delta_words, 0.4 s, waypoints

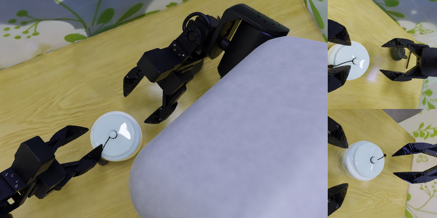R -65 745 123, -56 70 -43, -61 0 79, 72. L -157 711 49, 51 71 48, 68 1 -74, 41. Camera 879, 0 99 16, 100 0 0

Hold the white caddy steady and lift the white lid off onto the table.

R left 19 down 27 near 34 tipaway 0 open 1 L right 32 down 29 away 7 tipright 1 close 1
